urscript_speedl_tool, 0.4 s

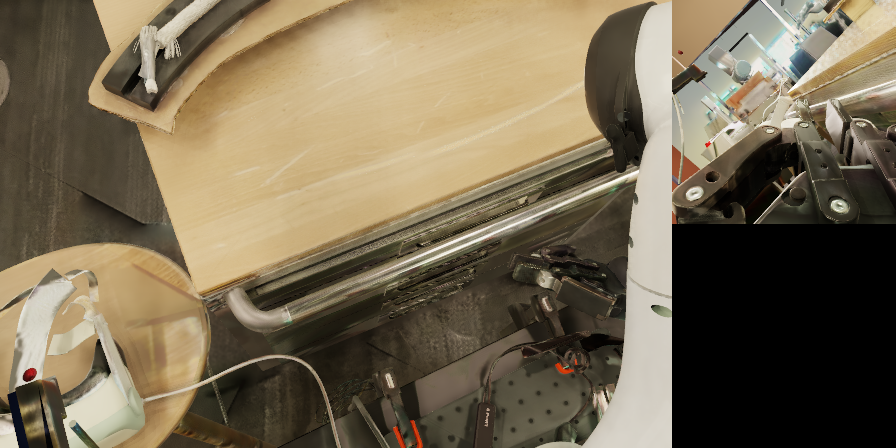R 212 796 205, -97 -22 13, -7 72 69, 18. Camera 798, 0 95 31, 100 0 0

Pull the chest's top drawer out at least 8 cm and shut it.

speedl(in_tool([-0.002, 0.096, -0.060, -0.42, 0.14, 0.51]), a=5)
rq_move(204)
